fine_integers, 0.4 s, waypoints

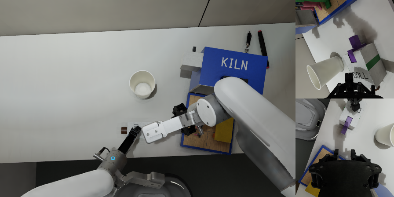R 512 -73 163, -4 24 -97, 90 43 6, 26. L 491 52 91, 62 -35 -70, -61 35 -71, 0. Camera 444 10 866, 19 1 -98, 1 -100 -1
51215,-7327,16308,-15781,-25120,-2668,2597,49112,5154,9063,-13030,22359,-9301,0

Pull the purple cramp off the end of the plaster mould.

48966,-2794,7592,-20222,-20414,-3506,2564,49142,5174,9079,-13028,22343,-9300,0
